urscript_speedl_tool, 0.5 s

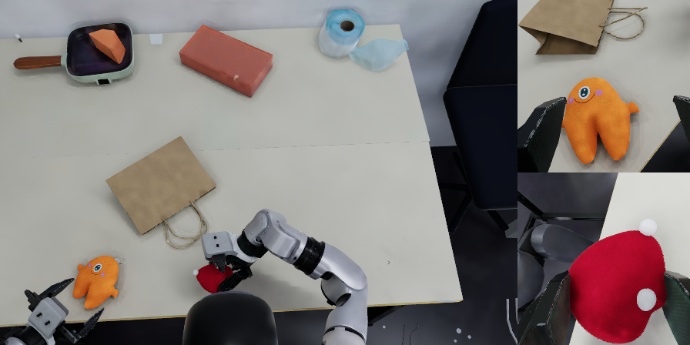R -93 900 200, -62 64 -45, -32 31 90, 57. L -349 880 157, 51 45 73, 75 19 -64, 81. Camera 983, -1 90 44, 100 1 0

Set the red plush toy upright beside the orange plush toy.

speedl(in_tool([0.049, -0.003, -0.055, 0.18, 0.62, 0.29]), a=5) # right
rq_move(204) # right
speedl(in_tool([0.110, 0.042, 0.056, -0.01, 0.47, 0.53]), a=5) # left
rq_move(0) # left
